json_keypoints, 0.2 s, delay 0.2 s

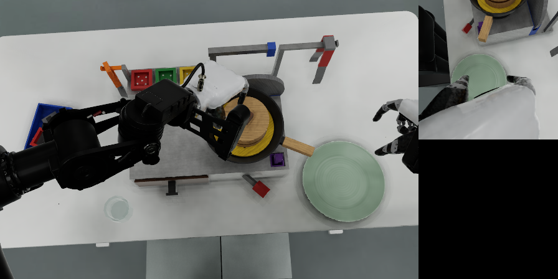R 354 -301 192, -1 52 -85, 98 -16 -10, 56, tips 0 113 196, 3 185 209, -15 120 159, -37 126 154, -58 132 150. L 415 -47 195, -13 -33 -94, 83 -55 8, 27, tips 6 105 200, 7 166 213, 18 115 159, 40 119 155, 62 123 151. Camera 150 -4 866, 30 1 -95, -5 -100 -3
{"right": {"points": [355.2, -363.7, 294.6, 317.0, -295.3, 196.1, 391.6, -307.1, 188.3], "thumb": [-0.5, 113.2, 195.9], "index": [2.7, 184.5, 209.1], "middle": [-15.4, 120.4, 159.3], "ring": [-37.0, 126.1, 154.3], "little": [-58.5, 132.2, 150.4]}, "left": {"points": [430.5, -7.3, 307.1, 434.4, -59.5, 196.6, 395.3, -33.9, 193.1], "thumb": [5.8, 105.0, 199.8], "index": [7.1, 166.4, 212.8], "middle": [18.3, 114.7, 159.2], "ring": [40.5, 119.3, 155.2], "little": [62.3, 123.1, 151.0]}}

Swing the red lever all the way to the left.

{"right": {"points": [304.0, -322.0, 226.5, 260.1, -207.3, 183.6, 341.0, -239.1, 133.4], "thumb": [-0.3, 107.0, 196.7], "index": [4.5, 191.2, 206.8], "little": [-58.4, 132.2, 150.3]}, "left": {"points": [430.5, 97.5, 320.8, 445.4, 50.1, 208.4, 398.5, 74.5, 204.4], "thumb": [5.8, 105.5, 199.8], "index": [7.1, 165.8, 212.8]}}
